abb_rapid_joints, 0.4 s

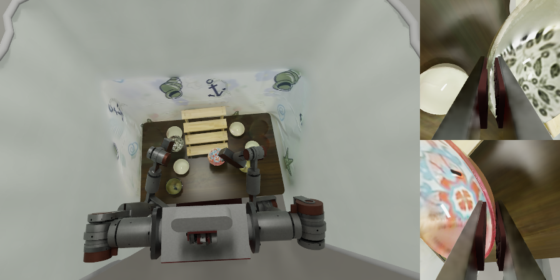R joints 109 -103 -92 -104 9 114 42, 358 -119 155, 12 35 -93, -50 -79 -36, 6. L joints -94 -107 124 -121 15 113 -88, 437 219 168, 30 -15 -94, 84 -43 33, 4. Camera 74 -34 1425, 32 0 -95, -4 -100 -1
T_ROB_R: MoveAbsJ [109.0,-102.7,-92.2,-103.8,9.3,114.2,41.6], vmax, fine, tool0;
T_ROB_R: g_MoveTo 6.1;
T_ROB_L: MoveAbsJ [-93.8,-106.6,123.8,-121.2,14.8,113.2,-87.9], vmax, fine, tool0;
T_ROB_L: g_MoveTo 3.9;

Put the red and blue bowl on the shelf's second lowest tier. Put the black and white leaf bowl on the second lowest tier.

T_ROB_R: MoveAbsJ [120.9,-104.6,-91.6,-97.3,5.7,118.4,52.4], vmax, fine, tool0;
T_ROB_R: g_MoveTo 0.0;
T_ROB_L: MoveAbsJ [-98.9,-110.3,133.6,-117.6,16.2,117.8,-98.6], vmax, fine, tool0;
T_ROB_L: g_MoveTo 0.0;
